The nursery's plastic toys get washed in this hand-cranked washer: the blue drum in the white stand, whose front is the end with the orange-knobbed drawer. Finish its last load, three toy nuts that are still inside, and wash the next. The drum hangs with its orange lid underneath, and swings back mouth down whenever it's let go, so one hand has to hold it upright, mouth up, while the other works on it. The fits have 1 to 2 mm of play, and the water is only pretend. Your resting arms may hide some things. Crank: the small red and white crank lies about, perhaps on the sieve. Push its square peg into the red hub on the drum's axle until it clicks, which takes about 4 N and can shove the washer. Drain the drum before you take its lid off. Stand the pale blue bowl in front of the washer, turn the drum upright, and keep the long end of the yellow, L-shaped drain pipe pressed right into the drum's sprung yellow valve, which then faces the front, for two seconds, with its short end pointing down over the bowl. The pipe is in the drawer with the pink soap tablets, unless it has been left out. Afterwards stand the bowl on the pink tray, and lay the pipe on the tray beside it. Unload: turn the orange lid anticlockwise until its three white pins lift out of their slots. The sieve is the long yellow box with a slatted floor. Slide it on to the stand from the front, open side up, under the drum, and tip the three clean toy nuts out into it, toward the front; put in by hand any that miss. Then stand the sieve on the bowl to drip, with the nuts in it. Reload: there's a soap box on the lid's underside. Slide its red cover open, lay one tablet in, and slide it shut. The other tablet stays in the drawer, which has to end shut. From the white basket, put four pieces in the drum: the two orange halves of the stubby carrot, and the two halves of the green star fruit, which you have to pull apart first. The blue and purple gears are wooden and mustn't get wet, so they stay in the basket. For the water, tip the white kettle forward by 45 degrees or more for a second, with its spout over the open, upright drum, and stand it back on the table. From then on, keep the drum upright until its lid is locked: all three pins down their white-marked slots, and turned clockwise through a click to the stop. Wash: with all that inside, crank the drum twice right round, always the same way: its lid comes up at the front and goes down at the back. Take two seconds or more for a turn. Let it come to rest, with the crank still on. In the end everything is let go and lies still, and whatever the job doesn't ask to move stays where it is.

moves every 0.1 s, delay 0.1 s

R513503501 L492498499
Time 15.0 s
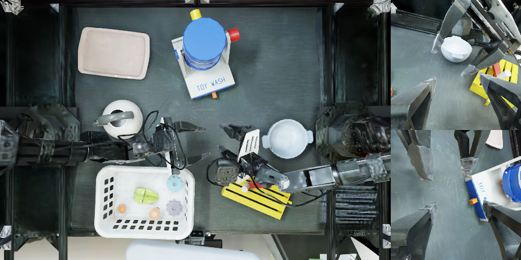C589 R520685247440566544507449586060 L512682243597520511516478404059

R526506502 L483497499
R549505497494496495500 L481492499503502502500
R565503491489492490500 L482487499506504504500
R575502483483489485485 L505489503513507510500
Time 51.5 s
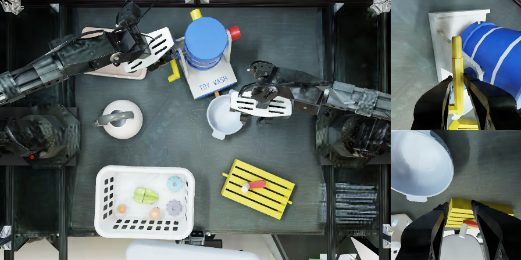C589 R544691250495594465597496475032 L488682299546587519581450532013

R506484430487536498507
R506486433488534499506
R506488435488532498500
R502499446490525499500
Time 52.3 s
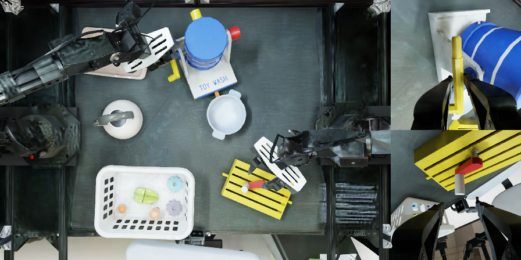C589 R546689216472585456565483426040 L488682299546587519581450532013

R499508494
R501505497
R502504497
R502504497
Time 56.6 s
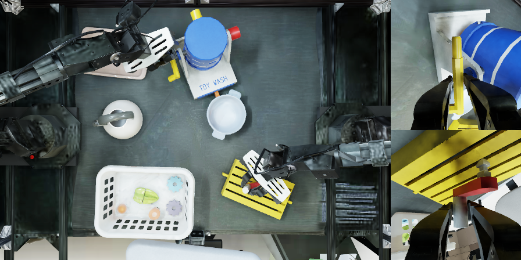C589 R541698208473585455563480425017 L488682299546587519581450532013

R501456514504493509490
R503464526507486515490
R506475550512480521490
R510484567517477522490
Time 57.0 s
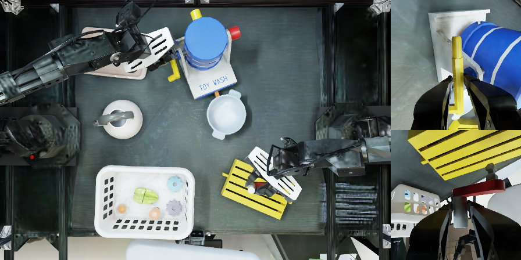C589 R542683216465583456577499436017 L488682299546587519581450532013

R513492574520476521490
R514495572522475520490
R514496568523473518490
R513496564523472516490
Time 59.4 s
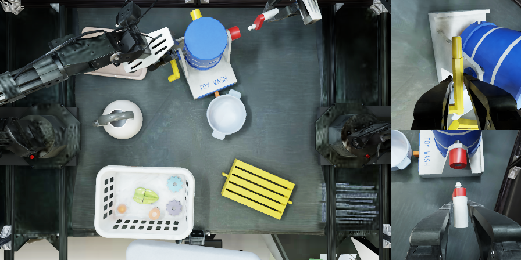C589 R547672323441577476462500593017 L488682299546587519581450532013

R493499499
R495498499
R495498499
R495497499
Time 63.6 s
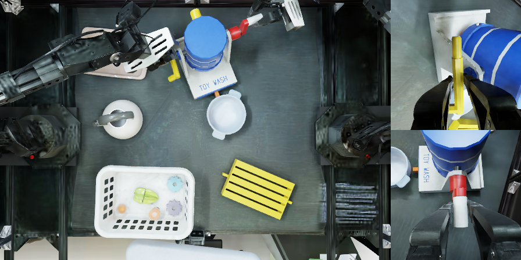C589 R538670319440577477465500594017 L488682299546587519581450532013

R491499493
R493499495
R493499494
R493500494
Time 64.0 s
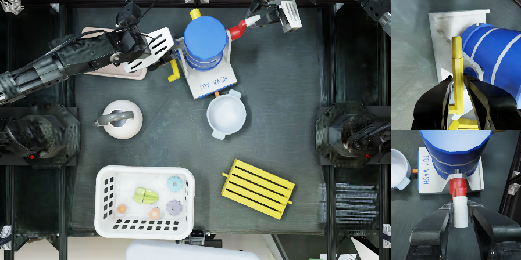C589 R537670319440577478466500594017 L488682299546587519581450532013

R493500494
R493499494
R493500493
R494500494
R494500494
R494499494
R494500495
R495501495
R496500496
R497500496
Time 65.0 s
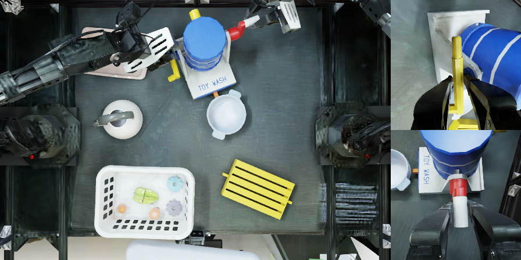C589 R536670318440577478465500594017 L488682299546587519581450532013

R496500497
R496500496
R497501497
R497500497
R497500497
R497500497
R497500498
R497500497
R497500497
R496502504
R494502512
R491509521
R490515528500501500490
R491525526
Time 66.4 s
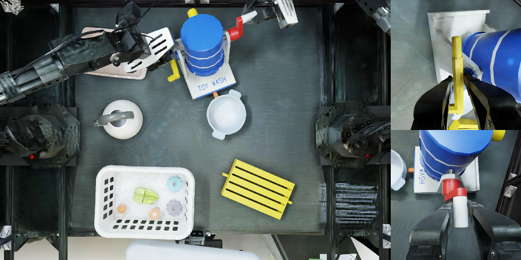C589 R534671324440577478464499593017 L488683299546587519581451532013

R492533522
R495538513 L493500497
R498540505 L486500495
R502540494 L484494488500500497490
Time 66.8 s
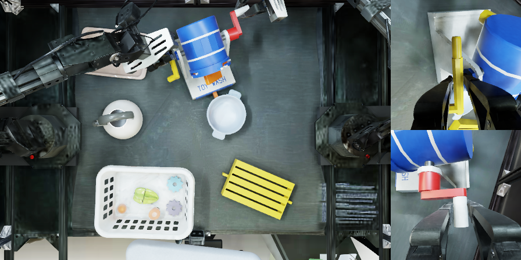C589 R531681329439577479464497593017 L487683298546587519581450533013

R507541485497501499490 L485488483501501494490
R511536474497500498490 L496478472504503486490
R513528468497499498490 L506471462506505479490
R512515470 L518471452506507474490
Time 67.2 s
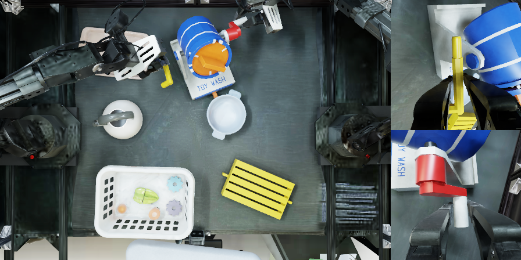C589 R534691323439576479466499594017 L485676291559578522572437529013

R510508476 L524477448505508473490
R508505485 L532494447504506475490
R505504491 L539507448503504477490
R503504495 L545523458504500481490
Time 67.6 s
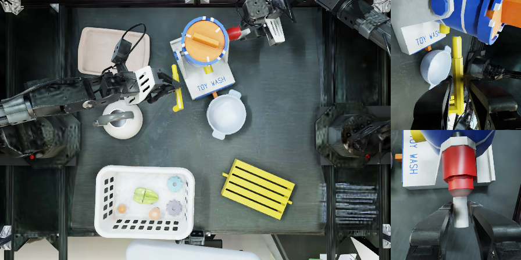C589 R535693319439576478466500594017 L497671274582553521550416520013

R504507495 L548534470506496484490
R503506495 L548543490508488487490
R503506495 L548546503511484488490
R504505495 L543539513512484489490
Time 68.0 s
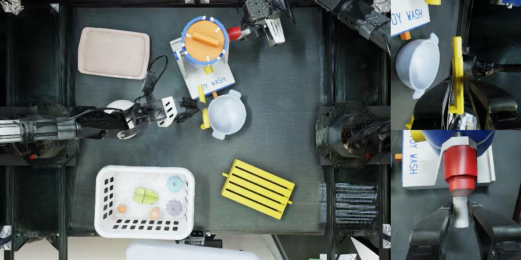C589 R535693319439576479466499594017 L514685268587536534533407516013

R503505495 L536532515511485491490
R504506495 L520518516508491494490
R504505496 L508507515505495497490
R503506496 L502499510502499498490
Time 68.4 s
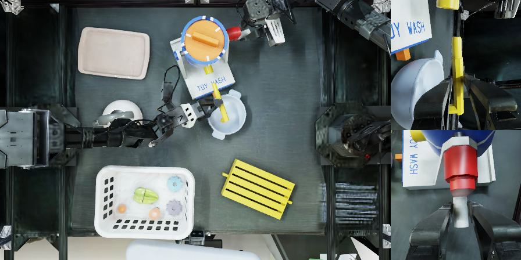C589 R535693318439576479466499594017 L523694272584526548524403510013

R503505497 L501498507
R503505498 L501498504
R503506498 L501498502
R503505497 L500498502
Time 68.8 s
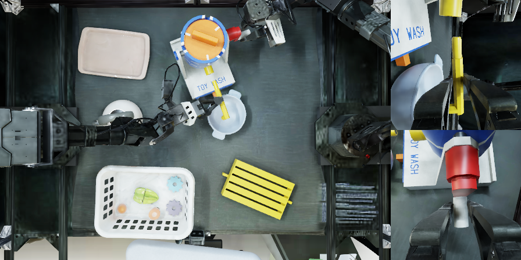C589 R536693318439576479466499594017 L523694273584525548523403509013

R502504497 L501497502
R502504498 L500499502
R502504498 L500498502
R502504498 L501498501
R502504498
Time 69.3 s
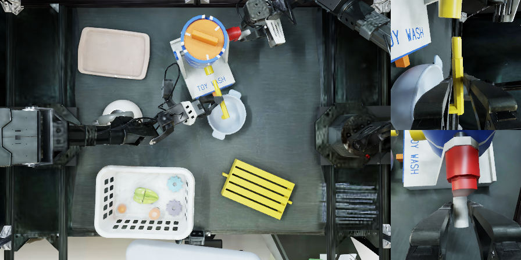C589 R536693318439576479466499594017 L523693274584524548523403509013

R503505498
R503505498
R502504498
R502504499
R502504498
R503505498 L498503503502499501490
R502503499 L497506506505498502490
R502504499 L495509510506498503490
R502505499 L495511509507498504490
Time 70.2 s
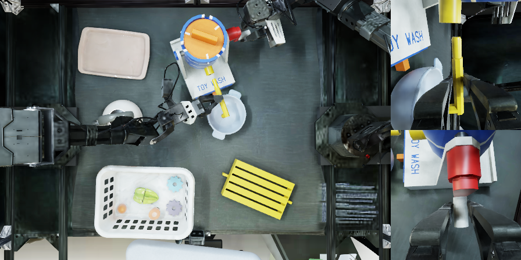C589 R536693318439576478466499594017 L522694275583523550524403505013

R502504498 L495508508505499503490
R502504499 L496506504502499502490
R502504498 L497504502
R503505499 L497505501
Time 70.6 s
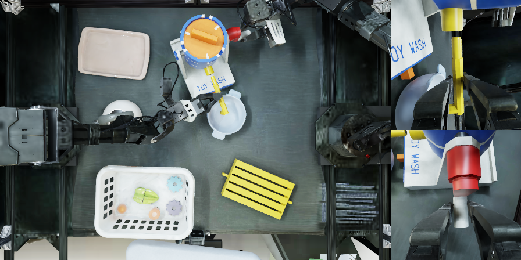C589 R536693318439576478466499594017 L522695277582522552525403502013

R502504498 L497504501
R502504499 L498505501
R502504499 L497504501
R502504499 L498504501
R502505499 L498503500
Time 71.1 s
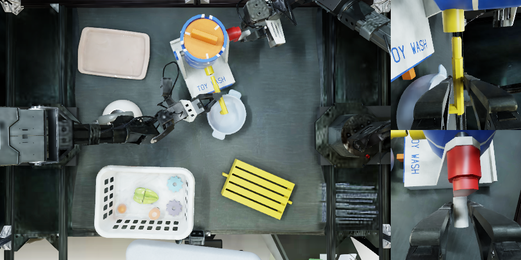C589 R536693318439576478466499594017 L522695277582523552526403502013

R502504499 L498503501
R502504499 L499502500
R502504498
R503505498
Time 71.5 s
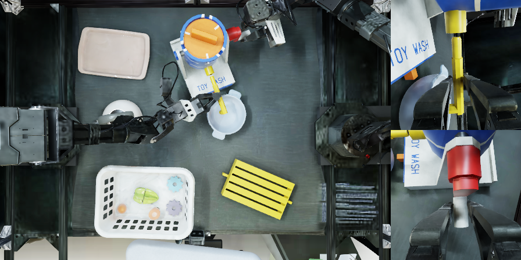C589 R536693318439576478465499594017 L521696277582523552526404502013

R502504499
R502504499
R502504499
R502504499
R503504499
R503504499
R502504499
R502504499
R503504500
R502504499
R502503500
R502504499
R502504500
R502504499
R502504499
R502504499
R502504500
R502503500
R502503500 L499497500497500499490
R502504500 L499494500494500499490
R502504499 L499493502495500498490
R502504499 L499489504497500497490
R502503500 L497493507
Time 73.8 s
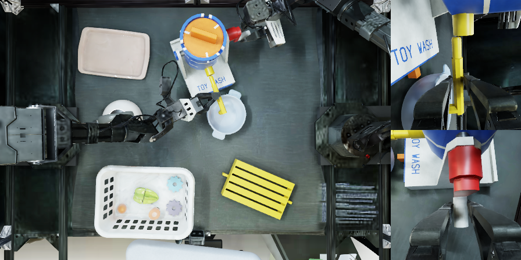C589 R536693318439576478465499594017 L521697278582526551527404506013

R502504500 L498492509
R503504500 L497492512
R502503500 L496491515
R502503499 L496490516
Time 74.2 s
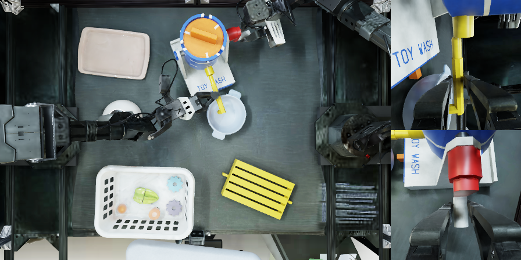C589 R535693318439576478465499594017 L520697278583526549527404505013

R502503499 L495490519500497498490
R502504499 L495491518499497498490
R502503499 L496489518499496497490
R501502499 L496490519499495497490
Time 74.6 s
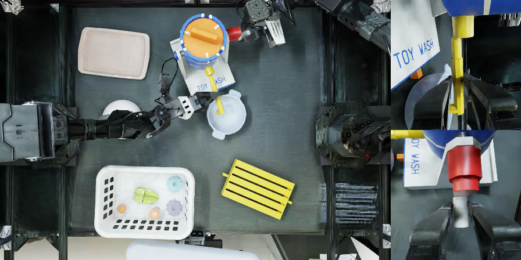C589 R535693318439576478465499594017 L520697277584527547528404505013

R503503500 L497490518499495497490
R502503499 L497490518499495497490
R502503499 L496490519499495497490
R502503499 L497490518500496497490
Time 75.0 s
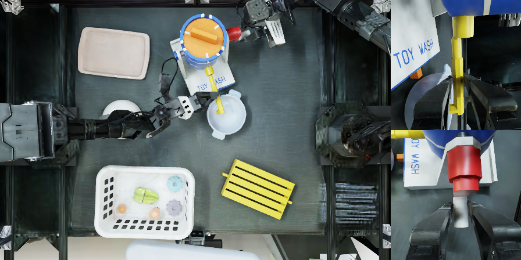C589 R535693318439576479466499594017 L520696278584526547527404506013

R503503499 L497493516500496498490
R503503499 L498498508
R502503499
R503503500
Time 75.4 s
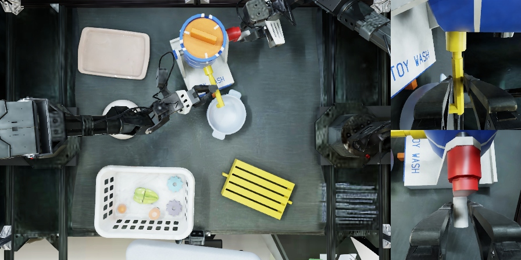C589 R535693318439576479466499594017 L519695282583525550525403506013

R503503500
R503503499
R502503499
R503503500
R503503499
R503503500
R502503500
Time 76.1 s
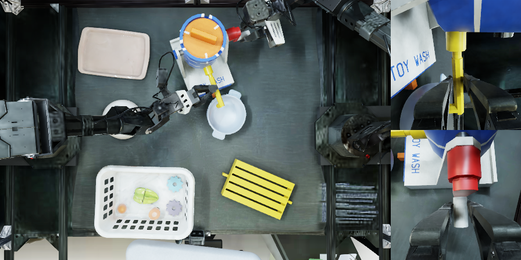C589 R535693318439576479466499594017 L519695282583525550525403506013

R502503499
R503503500
R503503500
R503503499
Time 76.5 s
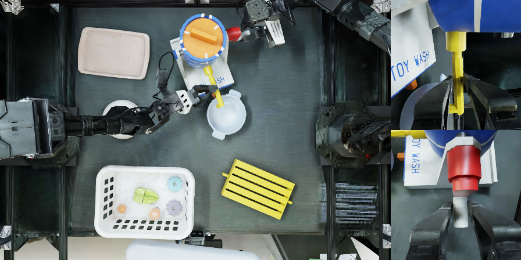C589 R535693318439576479466499594017 L519695282583525550525403507013

R503503499
R503503499
R503502500
R503503499
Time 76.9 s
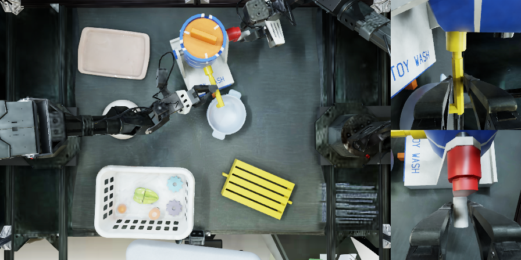C589 R535693318439576479466499594017 L519695282583525550525403507013

R503503499
R503503498
R502503499
R502503500
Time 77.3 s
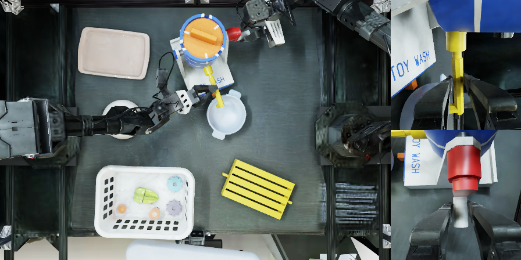C589 R535693318439576479466499594017 L519695282583525550525403507013

R502503499
R503503499
R503503500
R503503499
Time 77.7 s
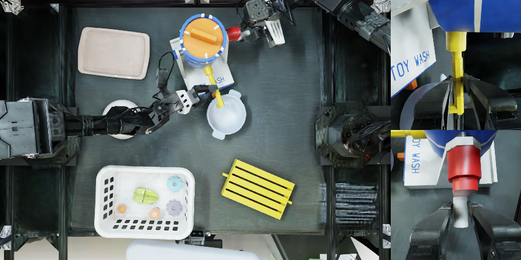C589 R535693318439576479466499594017 L519695282583525550525403507013

R503503499
R502503500 L503500492
R503503500 L507500484
R503503499 L509501475500502501490
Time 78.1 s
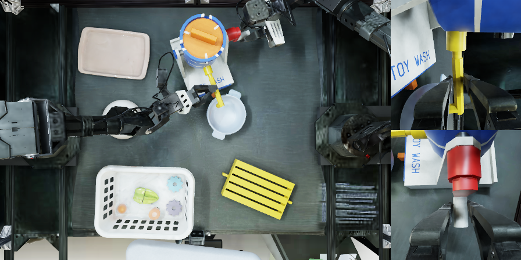C589 R535693318439576478466499594017 L519695282582525552525403507013

R503503500 L512501468501503501490
R502502501 L511500461501508502490
R502502501 L509498456501512503490
R502503501 L495487461502515506490
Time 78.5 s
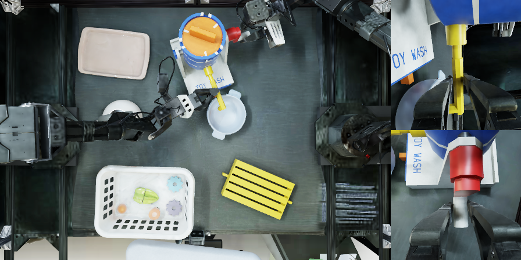C589 R535693317439576478465499594017 L520693279581526552526404507013

R502502502 L482478465504517508490
R503502503 L463469476507518511490
R505503506 L450465489509518513490
R506504508501503499490 L443470501511516515490
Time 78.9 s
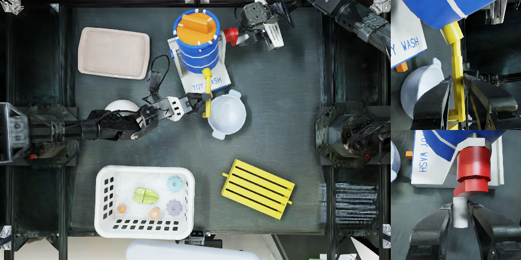C589 R534693315440576475463501593017 L508683275585533540537407497014

R507504511502503499490 L440478509513514516490
R504502516501503499490 L439500512513513522490
R502501521 L440516509513514527490
R498495531 L440530510512515532490
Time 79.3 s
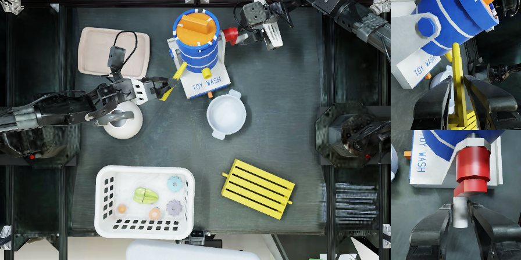C589 R533693317440576476463500593017 L485676285581545538554419480013

R495488538501503500490 L439538514511514536490
R496478537501503500490 L439543517507514540490
R496468535502504501490 L439543520505514542490
R499459526502504502490 L440541525500513543490
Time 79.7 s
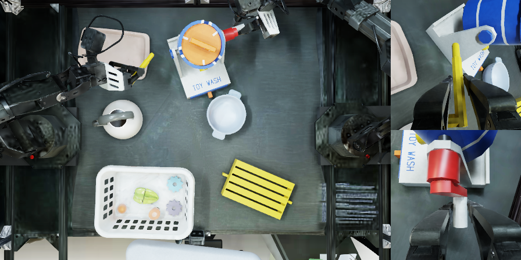C589 R531691324443578475463503593017 L461687294559572536580451466013

R500451519503503503490 L444537530496512542490
R504450507503502503490 L451536531491511539490
R507450497503502503490 L456534531488510536490
R511457486503501503490 L467527526489508528490
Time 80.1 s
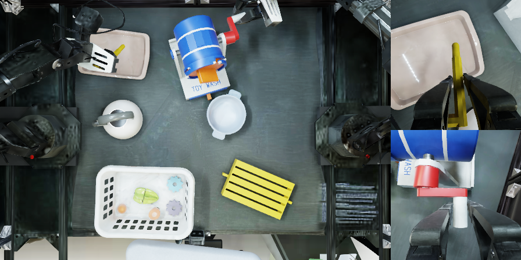C589 R531679325442578476465502594017 L439698307524594525591487461013

R513466479502501503490 L475523520490507522490
R512480480 L487517513492506516490
R510490485 L493514509493505512490
R507495494 L501509502495505508490
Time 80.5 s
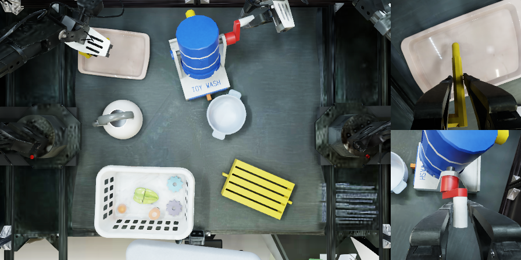C589 R534671318440577477464500593017 L430704314507599514592500460013

R505497501 L506505499498505505490
R504499504 L508504496499506503490
R503498505 L509504495499506503490
R503499505 L510504495499505502490
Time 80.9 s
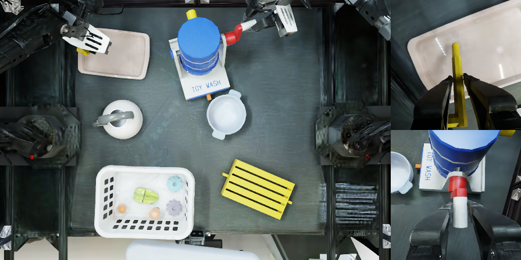C589 R535671316440576477464501593017 L429704315505599513592501460013

R502499505 L509504495498505502490
R503499505 L509503496499504502490
R503500504 L506502497499503501490
R503499503 L503501498
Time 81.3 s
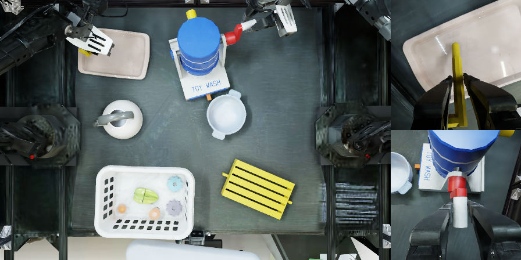C589 R535671316440576477465500594017 L431705314503599512590502456013

R502499503
R501499502
R502499503
hold
R501499502
R501498502
R501498503
R501499502
R501499502
R501499502
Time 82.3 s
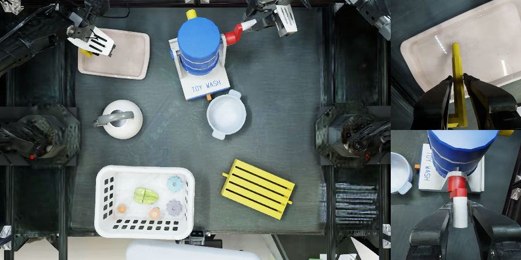C589 R535671317440576477465500594017 L431705314503599512590502456014

hold
R501499502
R501499502
hold
R501499502
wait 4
R501500501500500499522 L500502500503501498490
R500499501501500500522 L500503500506502497490
R499499501500500500517 L499505499510503494490
R495498495 L498506498512504493490
R500490495 L497506498513504493490
